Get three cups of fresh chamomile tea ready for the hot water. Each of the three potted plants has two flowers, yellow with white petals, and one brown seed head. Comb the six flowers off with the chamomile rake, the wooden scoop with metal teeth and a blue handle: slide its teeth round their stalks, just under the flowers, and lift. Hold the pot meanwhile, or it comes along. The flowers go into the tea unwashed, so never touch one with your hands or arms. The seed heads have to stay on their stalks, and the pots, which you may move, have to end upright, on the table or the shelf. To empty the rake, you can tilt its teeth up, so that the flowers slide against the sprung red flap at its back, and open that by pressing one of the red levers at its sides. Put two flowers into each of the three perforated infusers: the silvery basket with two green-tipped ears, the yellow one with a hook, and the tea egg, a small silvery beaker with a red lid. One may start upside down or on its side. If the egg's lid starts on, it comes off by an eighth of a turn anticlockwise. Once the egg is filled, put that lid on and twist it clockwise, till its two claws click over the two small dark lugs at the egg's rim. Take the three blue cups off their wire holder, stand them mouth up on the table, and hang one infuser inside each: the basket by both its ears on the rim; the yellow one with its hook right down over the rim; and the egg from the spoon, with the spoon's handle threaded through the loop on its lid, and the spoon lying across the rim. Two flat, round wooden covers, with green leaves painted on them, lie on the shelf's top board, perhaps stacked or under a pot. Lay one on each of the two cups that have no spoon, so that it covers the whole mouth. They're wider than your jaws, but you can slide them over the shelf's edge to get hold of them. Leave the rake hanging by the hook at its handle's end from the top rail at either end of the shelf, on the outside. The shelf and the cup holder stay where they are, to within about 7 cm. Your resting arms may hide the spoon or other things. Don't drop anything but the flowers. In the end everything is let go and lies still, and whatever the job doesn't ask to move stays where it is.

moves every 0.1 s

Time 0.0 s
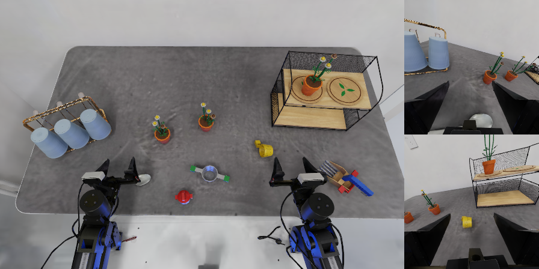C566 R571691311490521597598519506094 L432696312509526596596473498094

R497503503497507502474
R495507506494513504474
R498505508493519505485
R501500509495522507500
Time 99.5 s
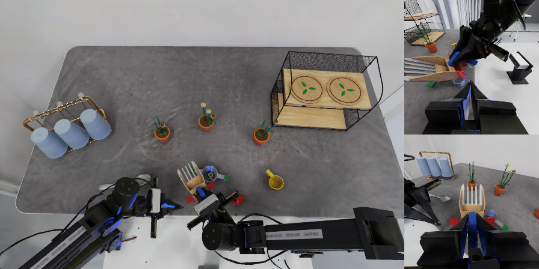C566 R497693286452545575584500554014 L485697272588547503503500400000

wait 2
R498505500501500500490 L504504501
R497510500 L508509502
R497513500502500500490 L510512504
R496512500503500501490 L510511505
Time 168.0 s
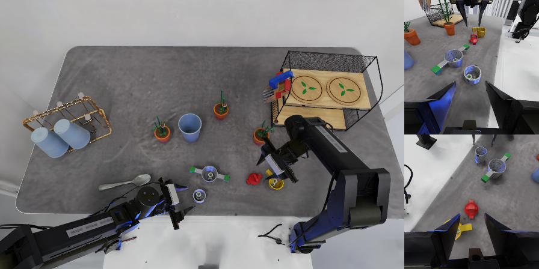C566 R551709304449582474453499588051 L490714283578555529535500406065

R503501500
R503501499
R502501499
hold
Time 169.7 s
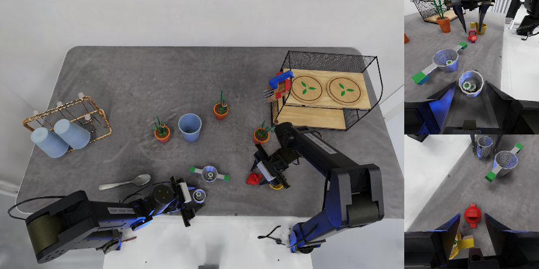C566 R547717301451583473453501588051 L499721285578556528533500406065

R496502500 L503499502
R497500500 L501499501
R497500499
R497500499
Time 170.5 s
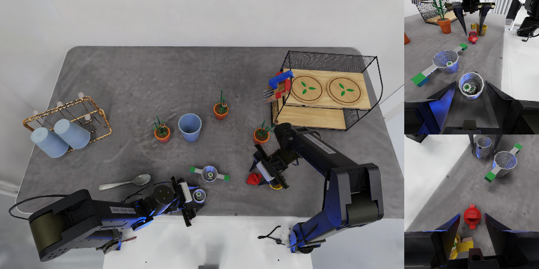C566 R547718301450582473453501589051 L500721286579555529534500406065

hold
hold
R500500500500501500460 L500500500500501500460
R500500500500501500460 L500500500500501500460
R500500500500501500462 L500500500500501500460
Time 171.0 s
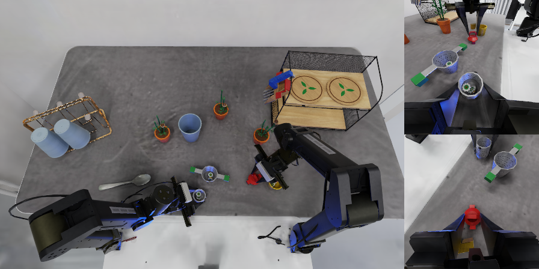C566 R546718301450582473454501589031 L500721285579555528534500406044

R500500501500500500470 L500500500500500500460
R500500500500500500470 L500500500500500500460
R500500500500500500470 L500500501500500500460
hold
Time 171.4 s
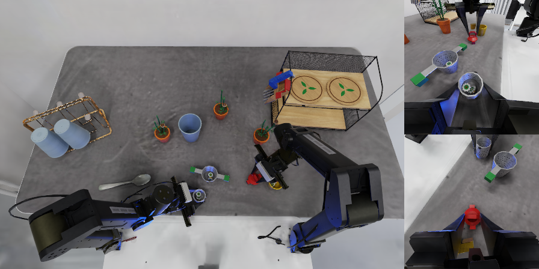C566 R546718301450582473454501589031 L500721285579555528534500406044

hold
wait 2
R494486498 L500500500500498500490
R488473495500498500490 L500500500500496500490
R490476496 L500500501500496500490
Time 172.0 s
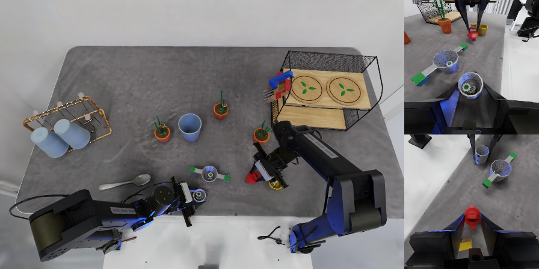C566 R544712301450583474453499588031 L500721286578555530535500406044

R484482492498498500490 L499500501500495500490
R477483488498498499490 L499500501500495500490
R471480488499497500490 L499500501500495500490
R471480488498498500490 L499500500500495500490
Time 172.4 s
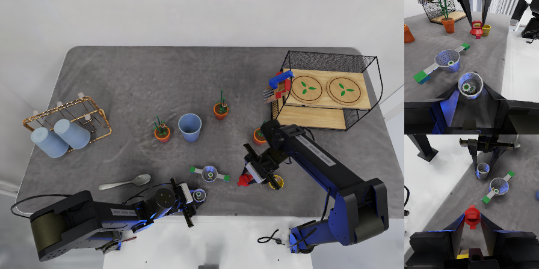C566 R535706297452582470449501586031 L500721286577555534540500408044

R470481488498498500490 L499500500500495500490
R471482489499498500490 L499500500499495500490
R468485489499498500490 L499500500499497500490
R466488489499498500490
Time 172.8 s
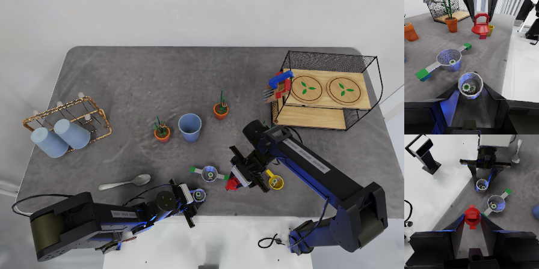C566 R524700292454582467445502583031 L499721286575555537544500410044

R467490491499498500490
R465497492
R464503493499499500490
R466505495
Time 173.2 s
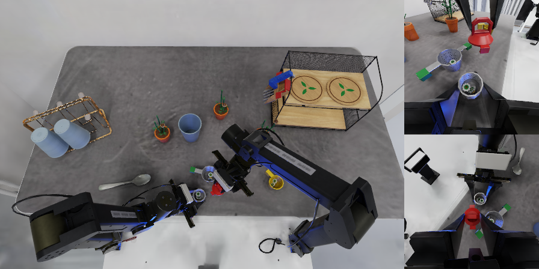C566 R511700288456582464442504581031 L499721286575555537544500410044

R478503499
R482503500
R483505501501500501490
R482506501
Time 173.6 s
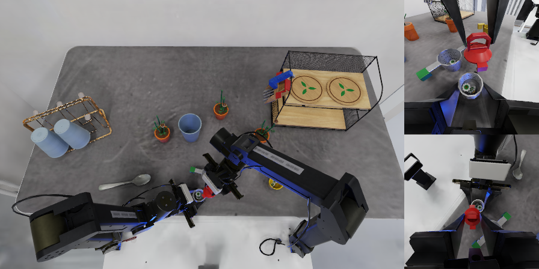C566 R505702286456582463442505581031 L499721286575555537544500410044

R485504501
R487503501
R489503502
R490503502
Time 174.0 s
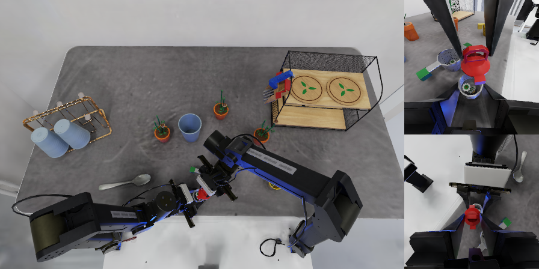C566 R501703286456582463442505581031 L499721286575555537544500410044

R490502503
R490502503
R491502503
R494501503
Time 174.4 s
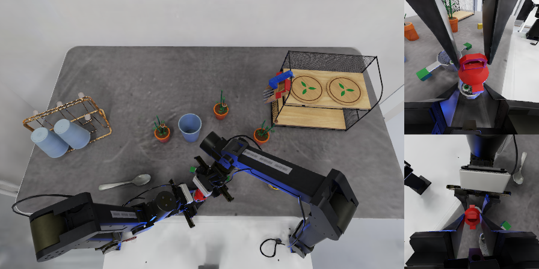C566 R498704285455581463442505581031 L499721286575555537544500410044

R496501503
R498501504
R498500504
R498500504
R498500503
